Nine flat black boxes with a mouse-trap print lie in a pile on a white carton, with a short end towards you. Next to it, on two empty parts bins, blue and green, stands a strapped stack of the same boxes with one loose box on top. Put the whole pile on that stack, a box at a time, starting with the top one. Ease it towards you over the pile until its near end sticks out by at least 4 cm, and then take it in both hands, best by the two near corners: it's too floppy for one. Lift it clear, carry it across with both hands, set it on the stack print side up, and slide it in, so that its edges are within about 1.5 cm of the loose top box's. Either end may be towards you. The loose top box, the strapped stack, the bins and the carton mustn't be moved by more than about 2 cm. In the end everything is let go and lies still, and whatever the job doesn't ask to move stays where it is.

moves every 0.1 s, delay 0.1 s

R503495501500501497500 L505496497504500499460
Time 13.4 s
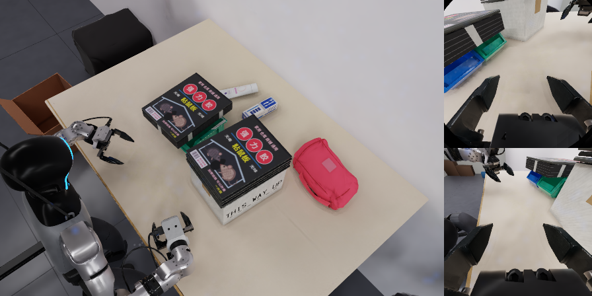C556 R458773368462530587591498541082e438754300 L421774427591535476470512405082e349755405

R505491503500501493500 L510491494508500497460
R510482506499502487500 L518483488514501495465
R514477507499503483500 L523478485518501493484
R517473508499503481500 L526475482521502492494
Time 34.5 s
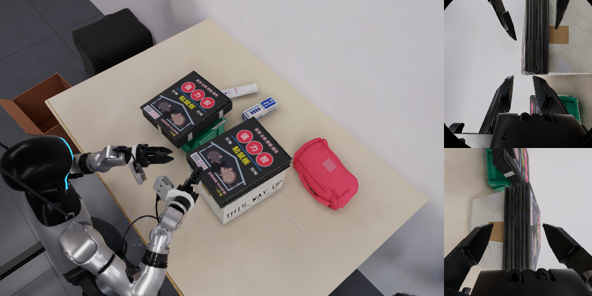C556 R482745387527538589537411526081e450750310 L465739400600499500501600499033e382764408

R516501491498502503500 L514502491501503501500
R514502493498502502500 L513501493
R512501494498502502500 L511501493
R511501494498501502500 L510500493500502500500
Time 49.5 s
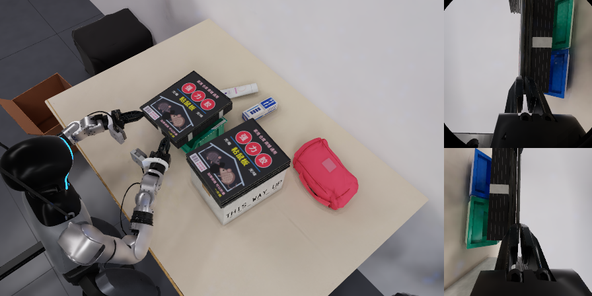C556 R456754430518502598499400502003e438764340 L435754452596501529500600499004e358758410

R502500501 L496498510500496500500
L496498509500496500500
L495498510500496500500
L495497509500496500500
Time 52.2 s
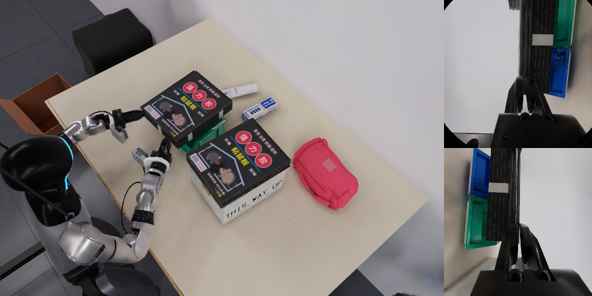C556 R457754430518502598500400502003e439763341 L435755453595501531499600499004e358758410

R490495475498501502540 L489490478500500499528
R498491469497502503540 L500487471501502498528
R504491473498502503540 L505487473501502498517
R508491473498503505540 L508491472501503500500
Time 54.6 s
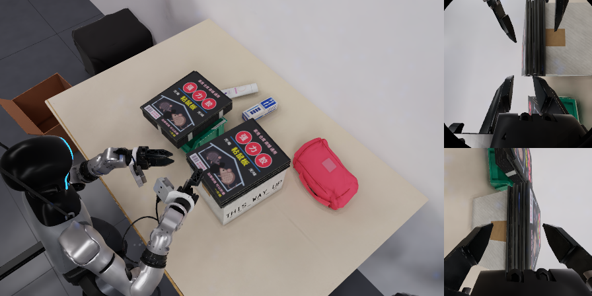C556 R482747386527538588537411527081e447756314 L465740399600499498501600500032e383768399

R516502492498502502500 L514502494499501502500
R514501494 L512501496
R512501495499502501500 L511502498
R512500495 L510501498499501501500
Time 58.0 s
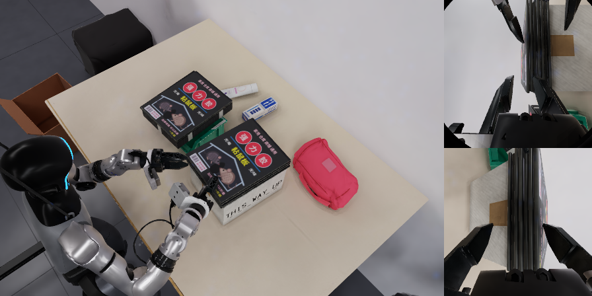C556 R491752383528542586542414528082e449753313 L475740397600501496499600500032e392766399

R477505486
R471504482
R472503483
R475503486
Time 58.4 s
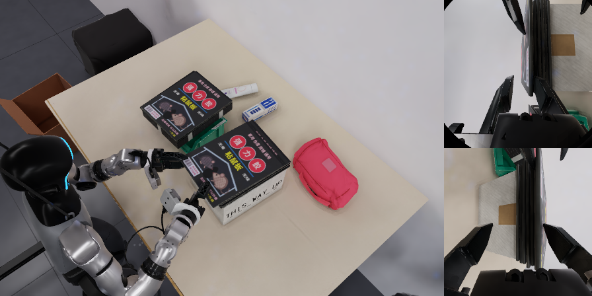C556 R485752378530541586540413528082e444755308 L475740397600501496499600500032e392765399

R486492490501499500500
R496481493503499497500
R505475493507499492500 L499501500
R508476492509498488500 L498501500500501500500
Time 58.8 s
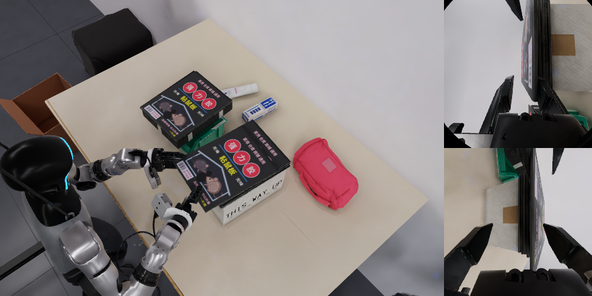C556 R481748374530539587539412526082e441756304 L475740397600501496499600499032e392765399

R512485489511498485460 L494502498
R514493488511498484460 L492503498
R510498490508498488465 L493502497
R508501492507499489484 L495501497500502499500
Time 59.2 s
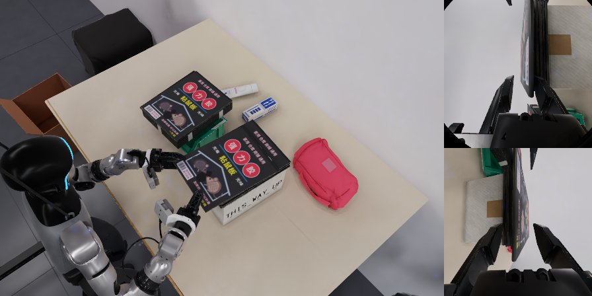C556 R485743371533522592522404515044e439756303 L474741397600501496499600499032e391766399

R507501493507499491494 L495502496
R507503493506499492500 L495502496
R507503493505499492500 L495501497
R505504495503499495500 L496501498
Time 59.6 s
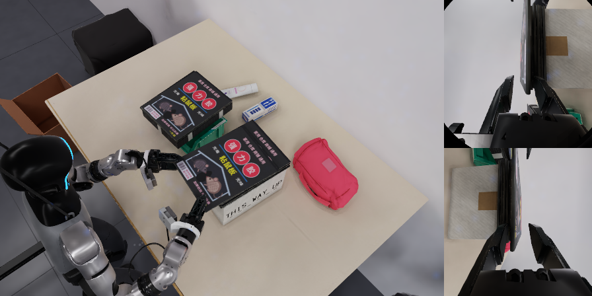C556 R488742369534511593510401507033e438757303 L472741396600500494499600499032e389766399

R504504495503499495500 L496501497
R504502496504499494500 L496502497
R505501496504499494500 L496501497
R503502498503500497467 L497501497501501500468
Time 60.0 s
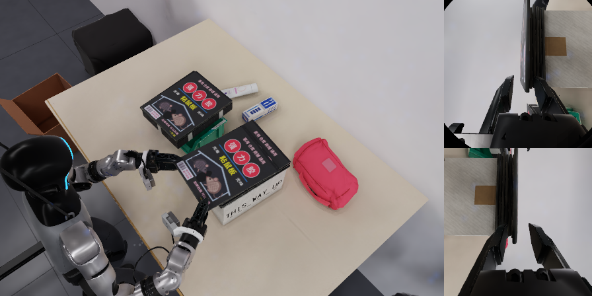C556 R490742367534504594503400503033e438757303 L471742396600500494500600499032e388767399

R501502499501500499467 L498500498501501500468
R499502500501500500481 L499501498500501500481
R499501500501500500494 L499501498500501500494
R499501500500500500494 L499501498500501500494
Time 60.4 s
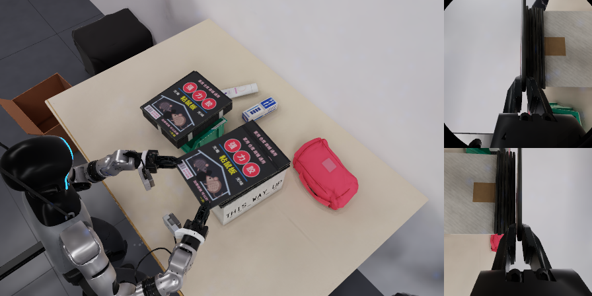C556 R490743366534502594501400502007e438757304 L471742396600500494500600499007e387767399

R499501500500500501494 L499501498500501500494
L499501498
L499501498
L499501498
L499500498
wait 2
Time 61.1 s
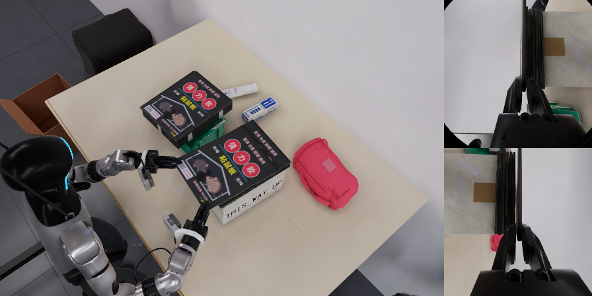C556 R490743366534502594501400502007e438757304 L471742396600500494500600499007e387767399

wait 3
R498490503 L498490501
R497480505 L497481503
R491479516501498499494 L490479513500499500494
R486483526501497499494 L483483523500498500494
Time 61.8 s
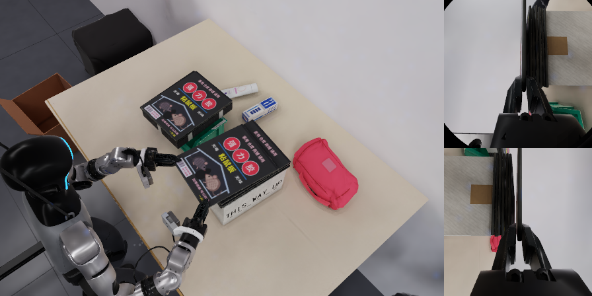C556 R489740367534502594502400502007e438757304 L470739397600501494499600499007e388766401

R481492534501497500494 L478491531500497500494
R479496537500497499494 L476496533499497500494
R478499538500497499494 L475499535499497500494
R485498527 L484498524
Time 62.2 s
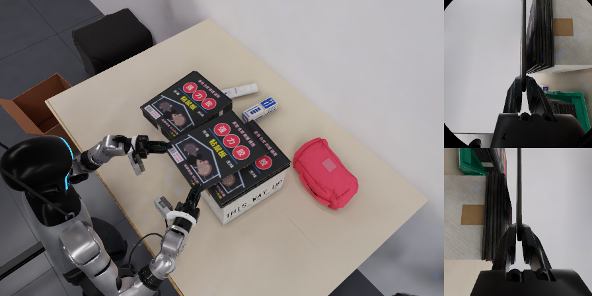C556 R483737378530502595502400501007e439760309 L462736407600501497499600499007e383765406

R485498527 L484498524500498499494
R483498531500498498494 L482499527499498499494
R479500538500497499494 L477500534500497499494
R485500526 L484499524
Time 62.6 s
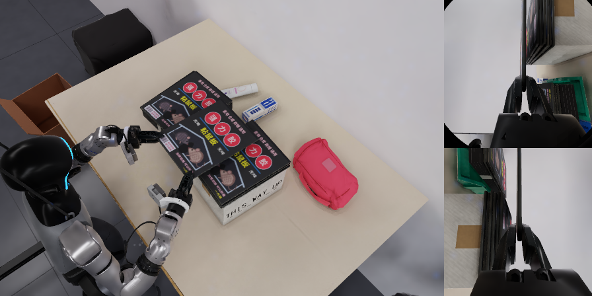C556 R477737388528502596502400501007e440762315 L456736416600501500499600499007e375763409

R484499527500498499494 L484499524500498500494
R482499531500498498494 L481499528
R478499539500497498494 L476499535499497500494
R484499527500498498494 L483499525
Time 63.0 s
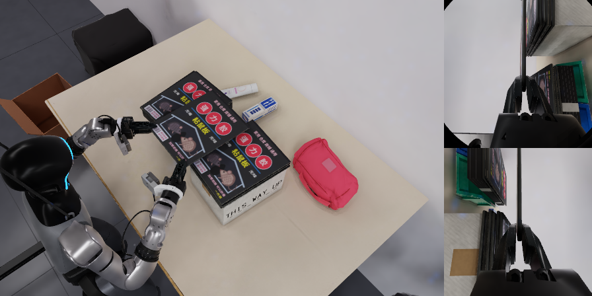C556 R472737398525502597503400501007e440764322 L449736426600501503499600499007e369760411

R484501527500497498494 L483501525499498499494
R481504531500497498494 L481504529500498499494
R477505539500496498494 L475505536500497499494
R484503528 L482503526
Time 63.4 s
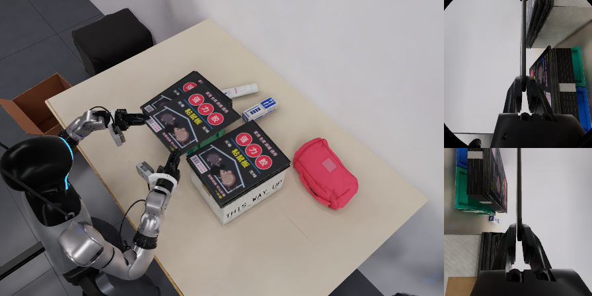C556 R466738408523503597502400502007e439765330 L443737434600501505499600498007e363758413

R483507527500498498494 L483506525500497499494
R482511529501498498494 L481511527500497499494
R478515536501497498494 L476515534501496499494
R483509526501497497494 L483509524
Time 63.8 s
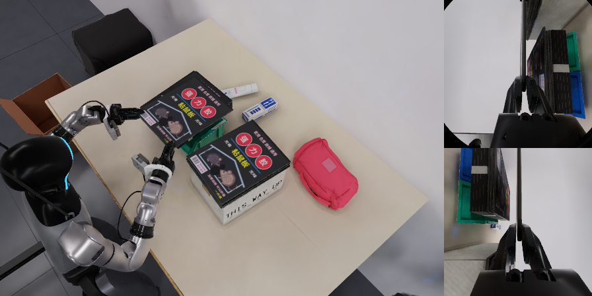C556 R461742417520503598503400503007e437766335 L437741443600502507499600498007e360755414

R483510525501497497494 L483511523
R482513527501497498494 L482514526501497499494
R483518524501497498494 L484519523
R489518515501498498494 L490518514
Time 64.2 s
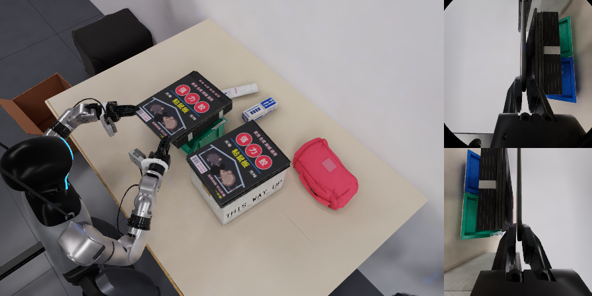C556 R456748425518503598503400503007e435766340 L432747450600501509499600498007e359754415

R493509507501499497540 L495510507501499500540
R494502505501499498540 L497503505500499500540
R494498504501499498529 L497500506500498500538
R495498503500499498509 L497499506500498500518
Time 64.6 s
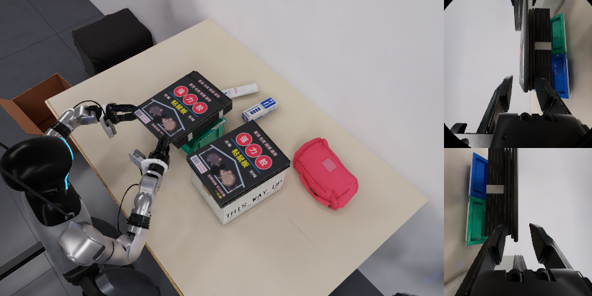C556 R455752427517502598502400502041e434766340 L431751451600501508499600498042e360754415

R494498503 L497498506501498500506
R494498503 L497499506
R495498503 L497498506
R495498503 L497498507
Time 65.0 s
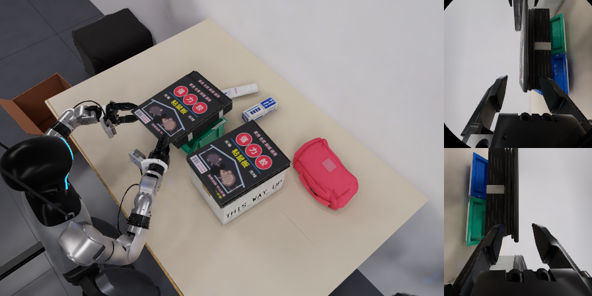C556 R455752427517502598502400502045e433766340 L431751451600501508500600498054e359754415

R486499496 L490499498
R477500488 L482500490
R470498483501500498500 L476498484
R468496483502500497500 L476494484
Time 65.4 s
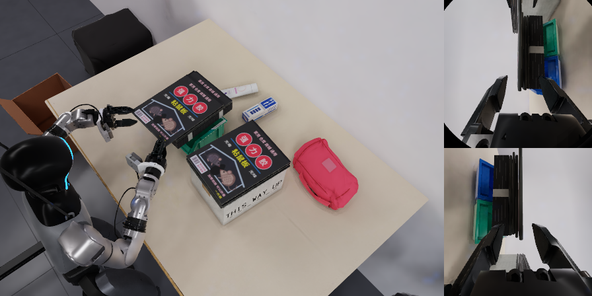C556 R453753425518503598503400503045e431767338 L428753448600502508498600498054e357755412

R477494490502500497462 L484493492501499498460
R485492498502498497462 L492493500501499498460
R493493502501498497475 L497495504501498499466
R494496503500499498495 L497496506500497499486
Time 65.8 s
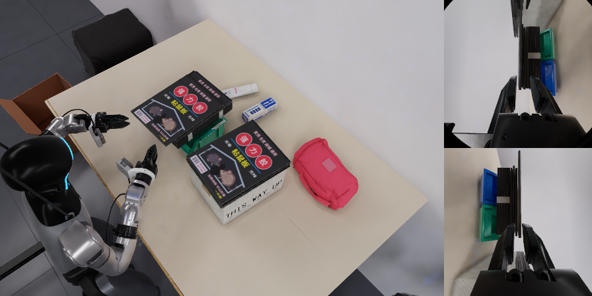C556 R447753420519502598503400502008e426769333 L423753443600501507499600498016e352755407

R494496503 L497497506
R494496503 L496498506
R494495503 L496498506
R494495503 L496498506
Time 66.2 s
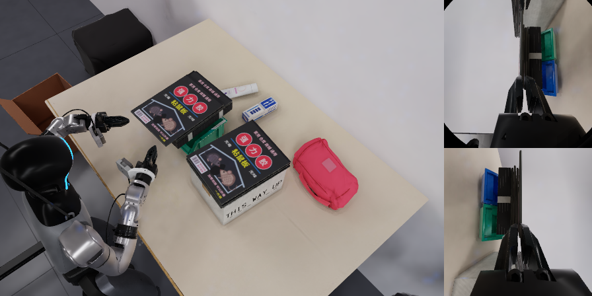C556 R447754420519503598502400503004e427769334 L423752443600500507500600499005e352756407

R500495508 L503498512500494500500
R506495514501498498500 L509498518500490500500
R512497519 L515499521500487500500
R513499518 L516502519500488502500
R511500516 L514502517500489502500
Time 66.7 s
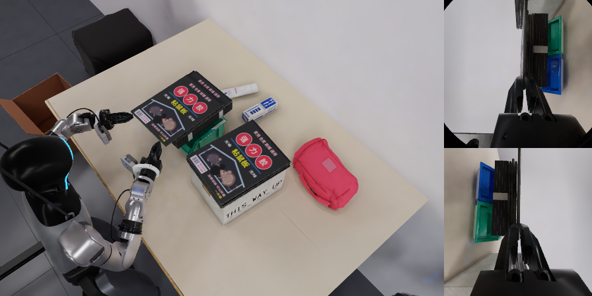C556 R451753423519502598500400502004e430768337 L427751448599499517502600498005e355758407

R508499513 L511502515501491502500
R503499510 L506502510501494502500
R502498509 L505502509501495502500
R501497509 L505501508500495501500
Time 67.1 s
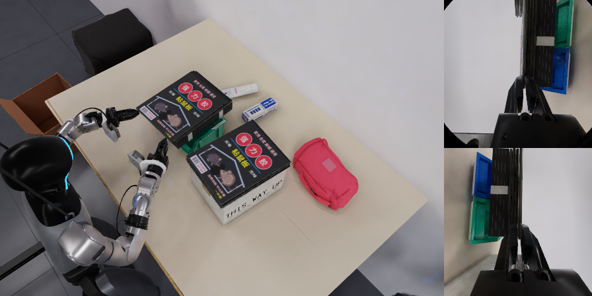C556 R455753427519503598501400503004e433766340 L431752451597500526501600499005e359760408

R502496510 L506501508500495501500
R501496509 L506501508500495501500
R501496509 L506501508501495501500
R500496508 L505501507501496501500
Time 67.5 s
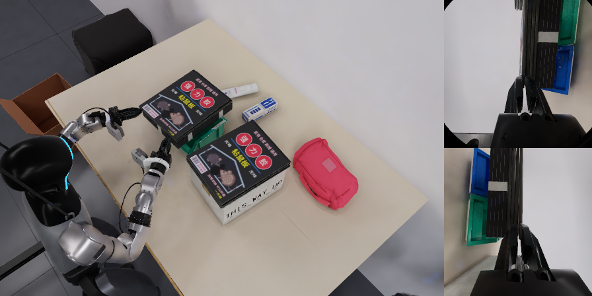C556 R457754429519503598501400503004e435765342 L433752454595500530501600498005e361760408

R498496507 L503500505501497501500
R497496505 L501500503
R496495504 L500500503
R495495504 L500500502
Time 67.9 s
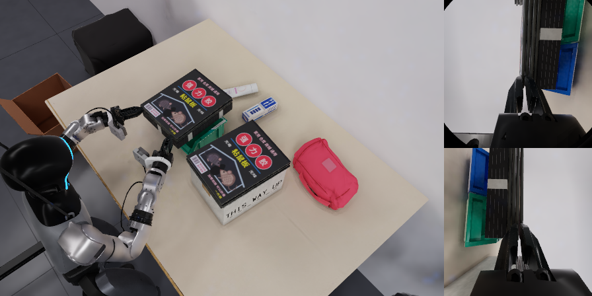C556 R458754430519503598501400503004e435765342 L434752455595500533501600498005e362761408

R495495504 L500500502
R495495504 L500500502
R495495504 L500500502
R495495504 L500500502
R496496503
R497498502
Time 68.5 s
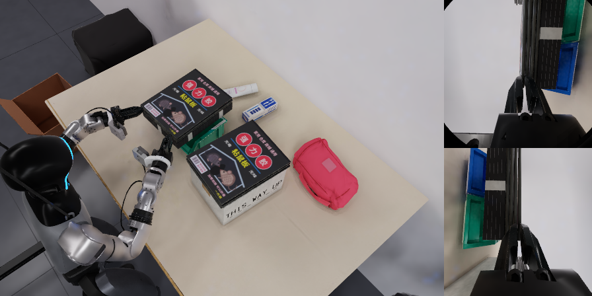C556 R458753430518503598501400502004e435764343 L434752455594500533501600499005e362761408

R498499501
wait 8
R493499493 L493499492
R486497485 L487497485
R490496474499502503540 L492494472500503500528
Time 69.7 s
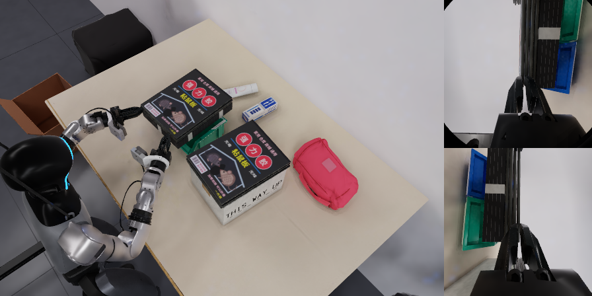C556 R455752429517502599501400502004e435765342 L433752454594501533499600499005e361761407

R500496468496503504540 L502490465500505498528
R506496472496503504540 L507491467500505498517
R510496472496503506540 L511494466499506499500
R512498470496503507533 L514495464499506500500
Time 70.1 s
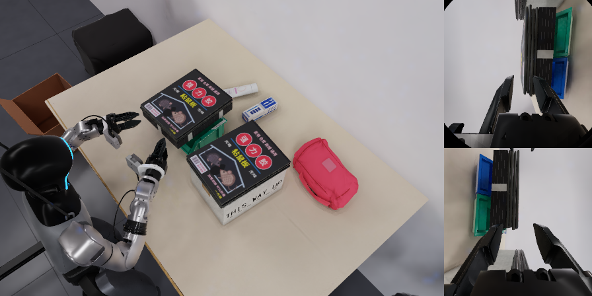C556 R455752421520506598503400506049e432767336 L433750444596500530500600500032e358763402

R515499466495504508517 L517496460499507500500
R511499476496503506500 L512498471500505500500
R513498478496503507500 L514499472500505501500
R517499475495503507500 L518499469499505501500
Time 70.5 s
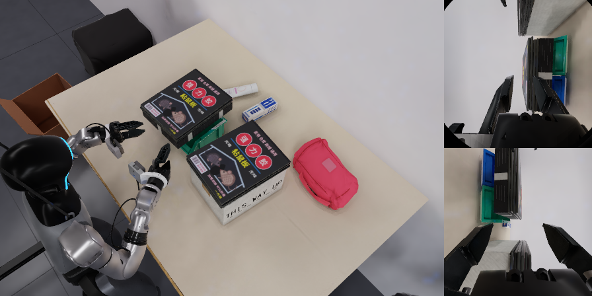C556 R459750411522513597511401511081e433768329 L438748432597500522500600500033e361765398

R520499469494504508500 L522497463499507500500
R514500477496503507500 L516497472500505500500
R515499478496503507500 L517498472500506501500
R519500476495503507500 L521497469500506500500
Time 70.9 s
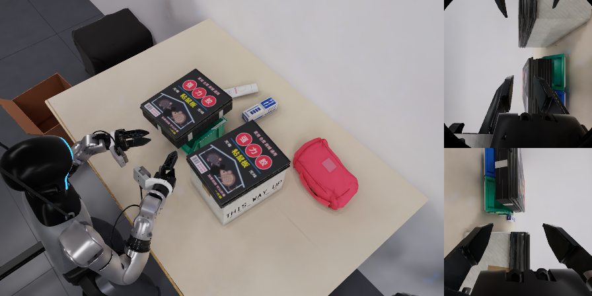C556 R464749403525519595518403515081e435767326 L444746423599500517500600499033e365767396

R524499470493504508500 L526496464499507500500
R517499478496503506500 L518498473499505500500
R517498479496503506500 L519498472500506501500
R520499477495504507500 L522497469500507500500
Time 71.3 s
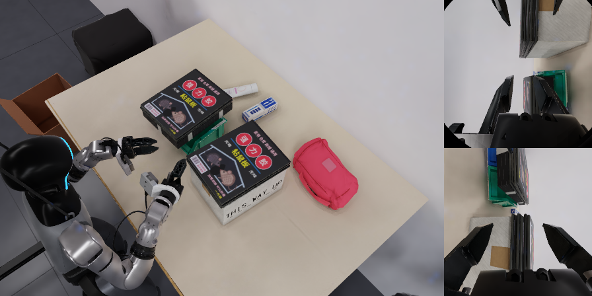C556 R470749396526527593525405520081e439765322 L451745414599500511500600499033e371769394

R525498472494505508500 L527495463499508500500
R519499479496504507500 L519500473499506501500
R522502482496503506500 L521501477499505501500
R524504485496503506500 L524500479499505501500
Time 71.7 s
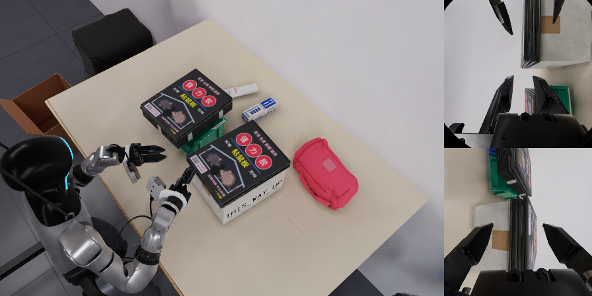C556 R476747389527533590532408524081e442762319 L458743405600500504500600500033e378770392

R526504485495503506500 L527499479499505501500
R522504487496503505500 L522501482500505501500
R518504488497503504500 L518502485500504501500
R516504490497502503500 L515500487499504500500
